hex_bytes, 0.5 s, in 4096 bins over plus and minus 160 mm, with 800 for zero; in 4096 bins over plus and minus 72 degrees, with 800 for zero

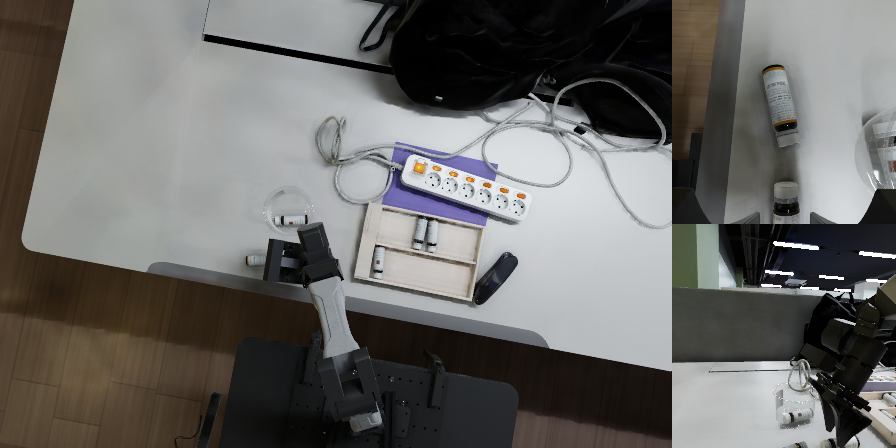R -94 1472 9, -51 86 8, 15 -1 99, 40. Camera 1508, -1 100 7, 100 1 0

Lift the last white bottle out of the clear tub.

A42B586437F37647D393A
